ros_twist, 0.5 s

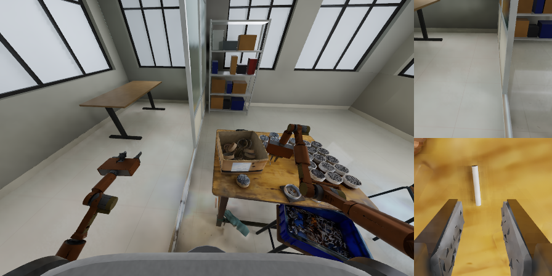R 675 -489 53, -1 0 -100, -42 -91 0, 18. L 590 446 205, 99 -2 -16, -2 -100 -1, 84. Base. Camera 116 0 719, 77 0 -64, 0 -100 0

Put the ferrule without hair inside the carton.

right_twist: {linear: {x: 0.011, y: 0.000, z: -0.017}, angular: {x: -0.02, y: -0.04, z: -0.10}}
right_gripper: {position: 0.018}
left_twist: {linear: {x: 0.000, y: 0.000, z: 0.000}, angular: {x: 0.00, y: 0.00, z: 0.00}}
left_gripper: {position: 0.084}
cmd_vel: {linear: {x: 0.000, y: 0.000}, angular: {z: 0.000}}
